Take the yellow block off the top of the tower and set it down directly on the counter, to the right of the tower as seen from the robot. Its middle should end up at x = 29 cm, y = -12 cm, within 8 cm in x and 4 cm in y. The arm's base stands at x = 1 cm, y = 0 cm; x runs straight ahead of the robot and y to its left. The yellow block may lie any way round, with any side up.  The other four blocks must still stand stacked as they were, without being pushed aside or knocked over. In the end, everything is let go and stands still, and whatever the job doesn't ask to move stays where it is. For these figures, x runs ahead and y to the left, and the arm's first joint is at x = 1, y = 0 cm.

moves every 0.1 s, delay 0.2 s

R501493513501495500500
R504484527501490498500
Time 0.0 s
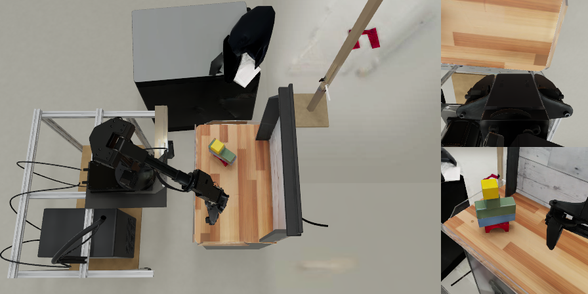C572 R495769287490599496493503600056

R506480535501486497500
R505486524501490497500
R505489525501491497500
R505488533502489498500
R506484540503486497500
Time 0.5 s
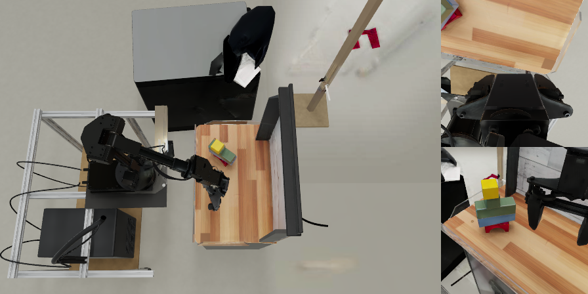C572 R496764296490599495478503598056

R505489527502491497500
R505491527502492497500
R505491535502490497500
R506489542503487497500
R504491529502491497500
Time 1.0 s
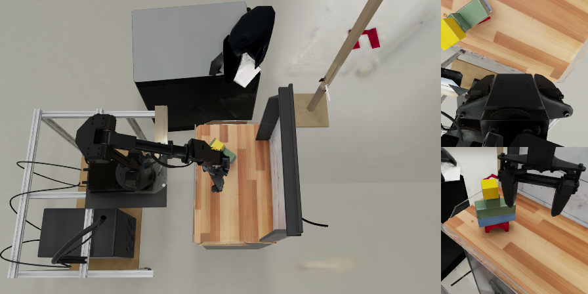C572 R497760309491599495462501592056

R504495528502492497500
R504498532503491498500
R504498534503490498500
R503499529502492498500
R503500520502495498500
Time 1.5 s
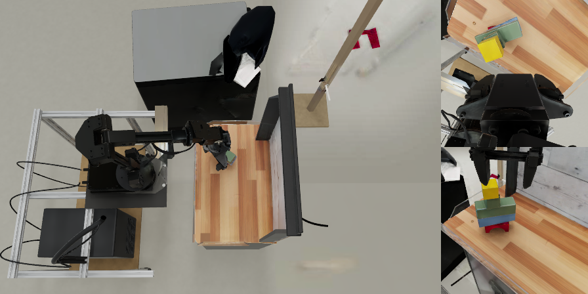C572 R499757323495600496446501584056

R502503516502493498500
R503505514503491498500
R502506514503491499500
R501506513502493500500
R500504511502494499500
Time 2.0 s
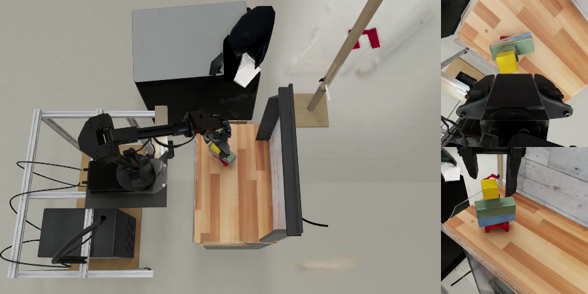C572 R501758331498600497436501577056

R500505508503492499500
R500507506503489499500
R499508505502489499500
R498507504502493500500
R498504504502497500500
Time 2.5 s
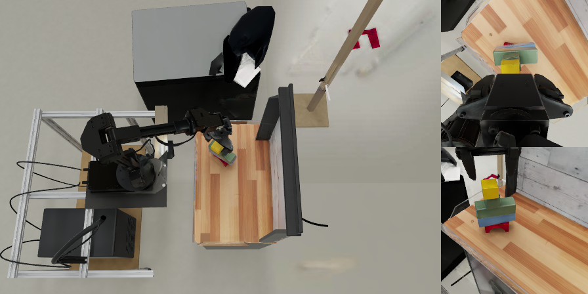C572 R502760333501600498425502566056

R499502504
R499502503
R499501504
R499501504
R499501503
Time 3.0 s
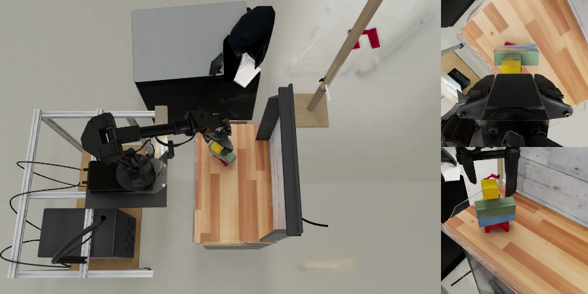C572 R502761334501600499422501563056

R499501502
hold
hold
hold
hold
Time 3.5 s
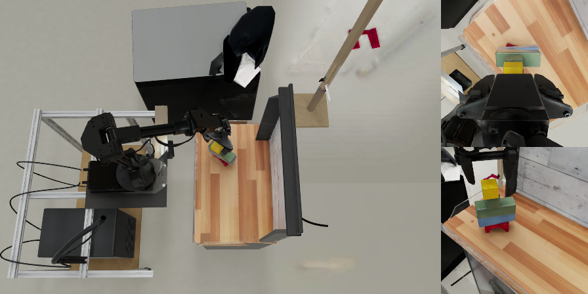C572 R501761334501600500422501563056

R500506501
R500510501
R498512501
R499507500
R499506500
R500507499
R500508499
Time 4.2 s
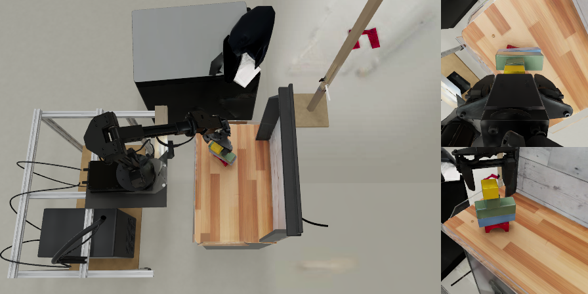C572 R501765335501600500422501562056

R500508500
R499508500
R499505499500500501460
R499502499500500501460
R500500499500500500473
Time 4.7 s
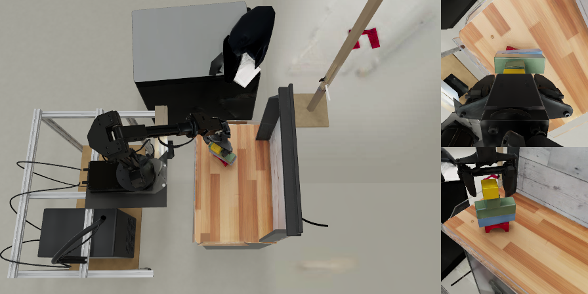C572 R501769335501600500422501562050

R500500499499500500487
R500500500499500500488
R500500499500500500488
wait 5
R500489497
R501479494
R505477482
R510477472
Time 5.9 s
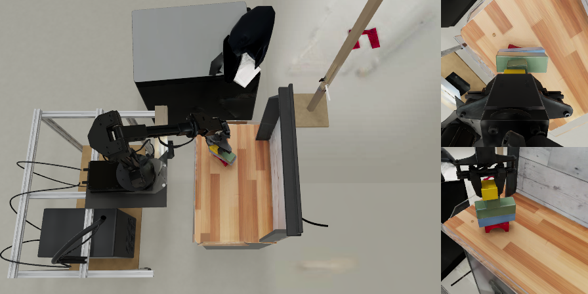C572 R500768335498600500422498562029

R509484476500502498490
R508495475
R509503469
R509506463
R509511464
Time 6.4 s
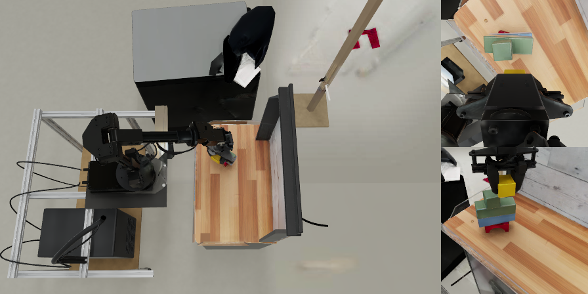C572 R502763324497600500420498561029

R509516465
R508518466
R507520467
R506523468
R506523469
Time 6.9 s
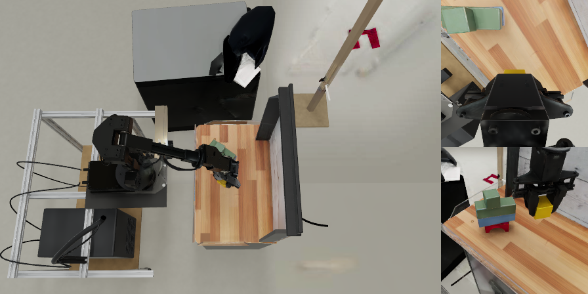C572 R507769308499600501421499561029

R505525471
R505527473
R506528474
R506527478
R505524484
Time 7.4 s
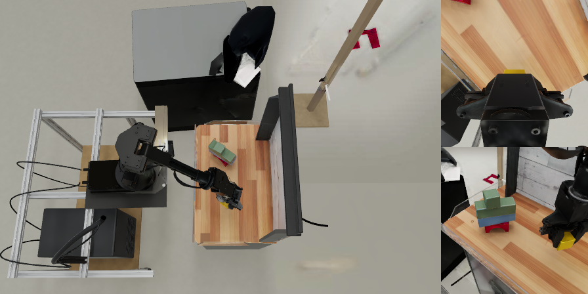C572 R508783295498600501421498561029

R504520488
R504515490
R504511491
R504509493
R503505494
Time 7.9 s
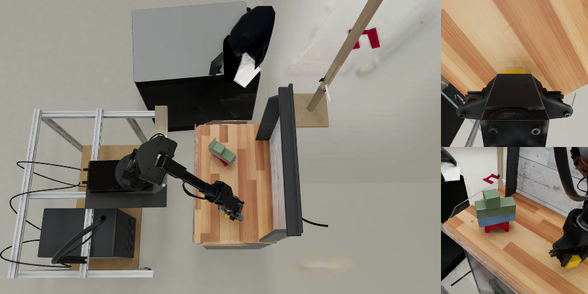C572 R509793289497600501421497561029

R503504496
R504505496
R504506497
R503506497
R504505496
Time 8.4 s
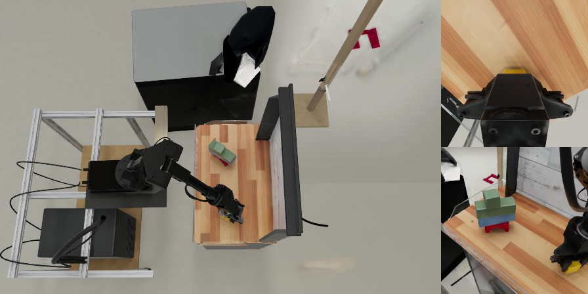C572 R510797288497600501421497561029

R504502497
R503501497
R502501498
R502501498
R502501498
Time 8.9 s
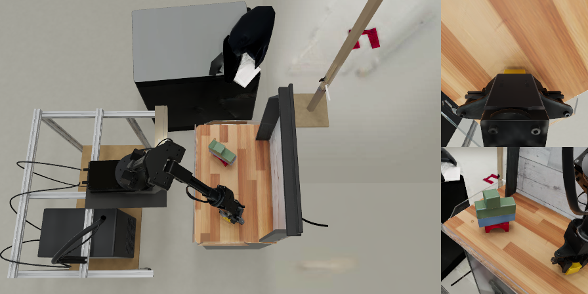C572 R510798287498600500421498561029

R502501498
R501501498
hold
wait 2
R500501500500500500518
R499501500500500500518
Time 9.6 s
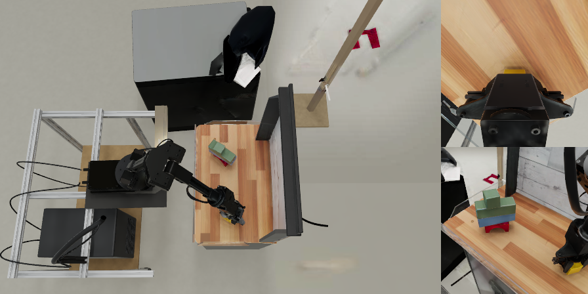C572 R511798287499600500421499561029

R499500501500500500513
R501497500
R501497500
R501498501
hold
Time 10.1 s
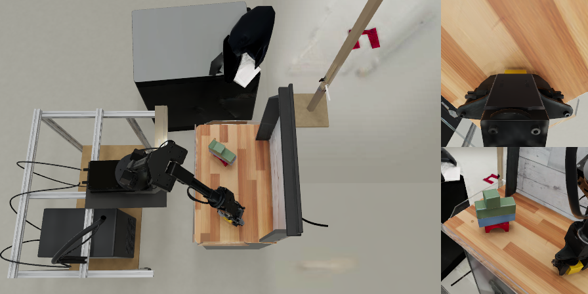C572 R510800287498600500421498562045

R500481501500500500511
R500463500500500500511
R502446499500500499506
R503439499
R504460498499500497500
R504484499498500497500
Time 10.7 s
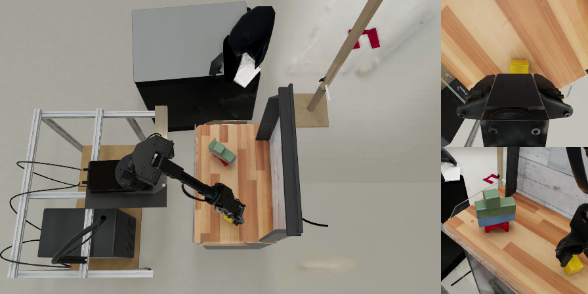C572 R509786287496600502421495562055

R501497499
hold
hold
hold
hold
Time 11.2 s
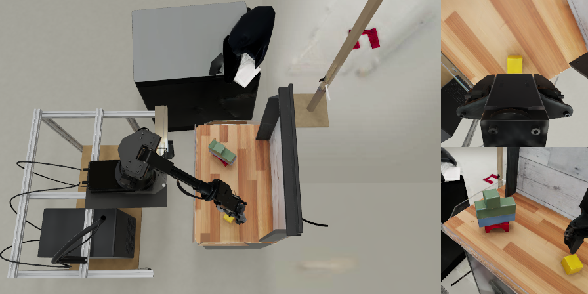C572 R511778287499600501421499562055

hold
hold
hold
hold
hold
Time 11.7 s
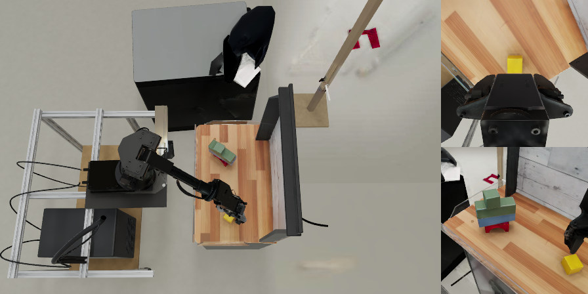C572 R511778287499600501421499562055

hold
hold
hold
hold
hold
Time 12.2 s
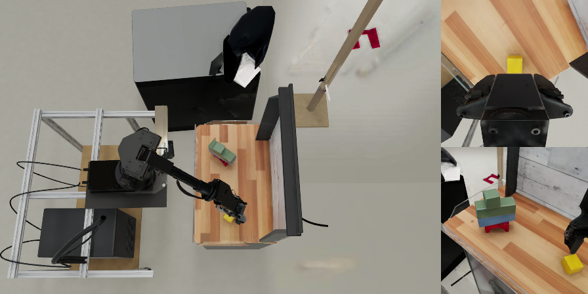C572 R511778287499600501421499562055

done
